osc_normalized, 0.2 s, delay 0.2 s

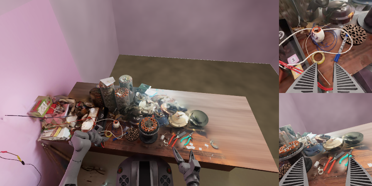R 367 -263 200, 94 0 -35, -10 -96 -26, 119. L 531 314 85, 45 -29 -85, -59 -80 -4, 44. Camera -44 8 1221, 68 2 -73, 0 -100 -2

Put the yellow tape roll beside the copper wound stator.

[0.000, 0.000, 0.000, 0.000, 0.000, 0.000, -0.98, 0.038, 0.002, -0.034, 0.001, 0.016, -0.001, 0.26]
